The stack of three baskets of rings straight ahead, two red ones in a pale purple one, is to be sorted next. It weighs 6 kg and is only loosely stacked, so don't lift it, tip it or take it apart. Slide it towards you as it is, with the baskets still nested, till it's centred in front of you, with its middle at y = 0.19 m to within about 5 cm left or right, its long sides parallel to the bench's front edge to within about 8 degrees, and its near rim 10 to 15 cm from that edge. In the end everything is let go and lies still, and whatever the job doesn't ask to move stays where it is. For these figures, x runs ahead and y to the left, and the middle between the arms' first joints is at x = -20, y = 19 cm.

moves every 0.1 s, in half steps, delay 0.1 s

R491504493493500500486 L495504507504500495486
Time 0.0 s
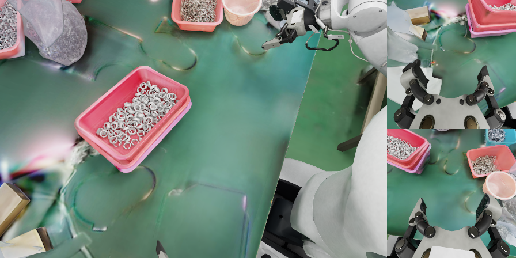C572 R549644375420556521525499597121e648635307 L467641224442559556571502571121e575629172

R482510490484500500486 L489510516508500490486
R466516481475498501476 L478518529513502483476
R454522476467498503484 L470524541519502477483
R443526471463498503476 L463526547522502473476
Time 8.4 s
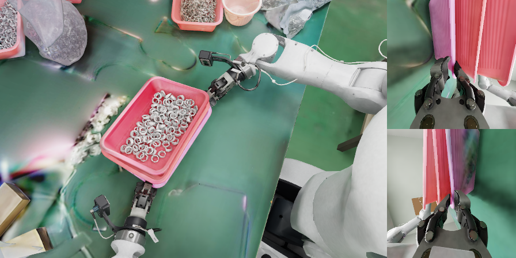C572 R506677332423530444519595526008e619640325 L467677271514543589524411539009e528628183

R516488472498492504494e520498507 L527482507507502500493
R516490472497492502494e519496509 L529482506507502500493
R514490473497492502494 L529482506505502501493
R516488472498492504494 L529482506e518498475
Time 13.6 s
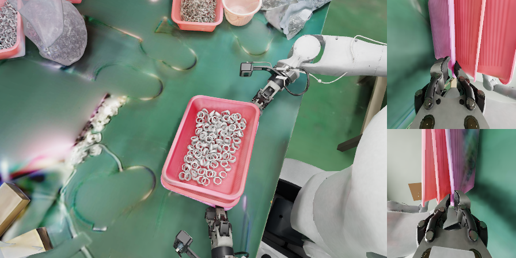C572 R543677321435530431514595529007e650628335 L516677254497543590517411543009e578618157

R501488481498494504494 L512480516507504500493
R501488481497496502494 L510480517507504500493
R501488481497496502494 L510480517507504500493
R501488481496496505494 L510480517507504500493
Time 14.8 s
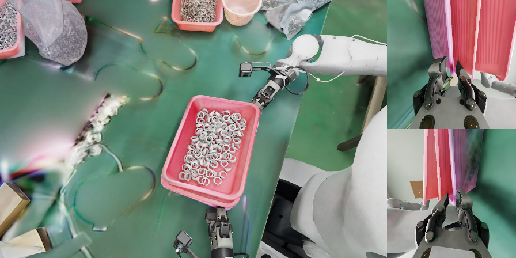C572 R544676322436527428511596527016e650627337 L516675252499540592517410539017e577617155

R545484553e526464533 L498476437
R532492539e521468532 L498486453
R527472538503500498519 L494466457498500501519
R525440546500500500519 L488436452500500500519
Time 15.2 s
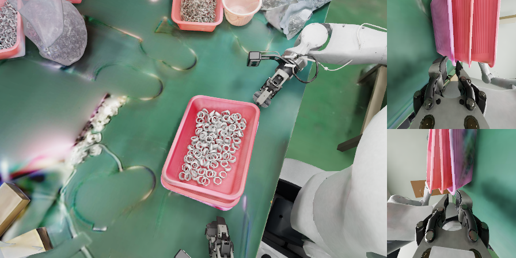C572 R551672330436527429512596526023e654621342 L516670243499539592517409539023e579610150

R518424547503500501537 L480426454498500501537
R511424538502500499528e523448540 L480426465498500501528
R506454518502498499516e513464530 L488454484499500503516
R504490507 L496486493
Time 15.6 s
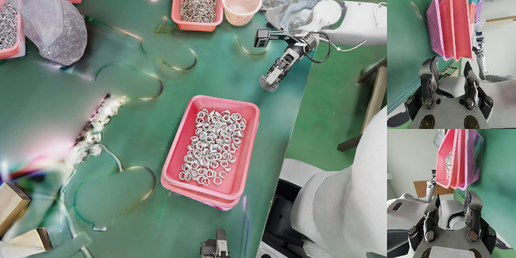C572 R553658338435528429511596527060e658615346 L512656236498540592518410539059e580604145

hold
hold
hold
hold
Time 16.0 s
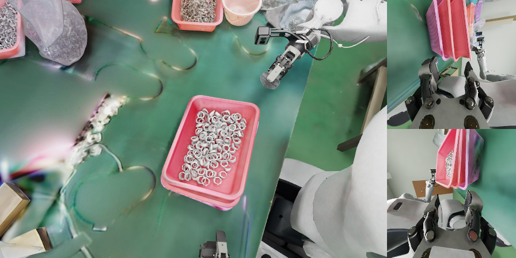C572 R553658338436528429511596527060e658613348 L512656236498540592518410539060e580604145

hold
hold
hold
hold
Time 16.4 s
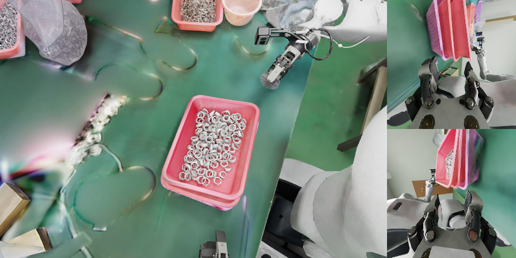C572 R553658338436528429512596527060e658613348 L512656235498540592518410539060e580604145

hold
hold
hold
hold
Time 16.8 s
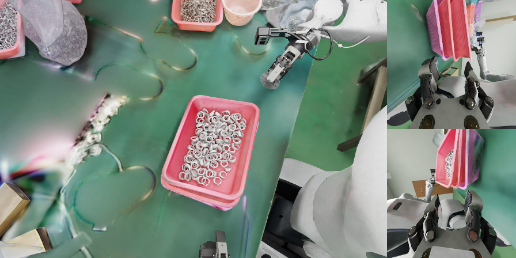C572 R553658338436528429512596527060e658613348 L512656235498540592518410539060e580604145

hold
hold
hold
hold
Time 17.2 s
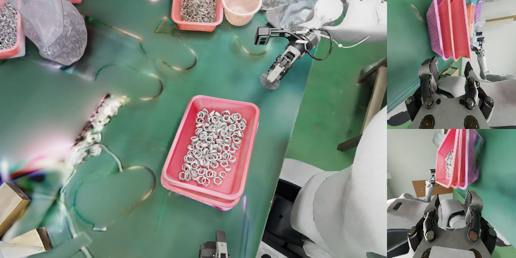C572 R553658338436528429512596527060e658613348 L512656235498540592518410539060e580604145

done
